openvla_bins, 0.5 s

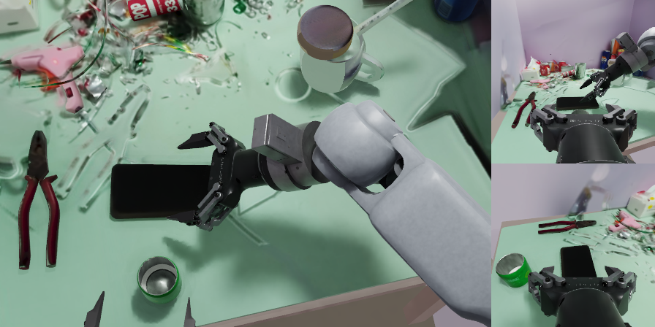R -100 26 1028, -78 15 61, 11 -93 36, 101. L -119 157 896, 7 -78 62, 100 7 -3, 102. Camera 1008, 0 -36 -93

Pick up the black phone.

127 136 147 128 136 125 255 128 128 128 128 128 128 255
